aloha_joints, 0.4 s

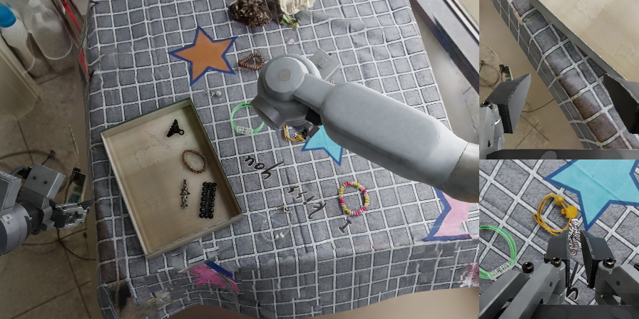R joints 13 70 -63 83 152 11 81, 537 -45 77, 23 -14 -96, -57 -82 -2, 13. L joints -21 20 84 -135 -81 31 -16, 313 353 121, 52 -12 -85, -23 -97 0, 69. Camera 115 10 972, 35 6 -93, 16 -99 0
[-0.373, 0.356, 1.471, -2.358, -1.405, 0.544, -0.273, 0.70, 0.235, 1.230, -1.098, 1.440, 2.646, 0.199, 1.421, 0.13]

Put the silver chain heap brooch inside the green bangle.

[-0.373, 0.356, 1.471, -2.358, -1.405, 0.544, -0.273, 0.70, 0.240, 1.480, -1.139, 1.156, 2.620, -0.135, 1.292, 0.00]
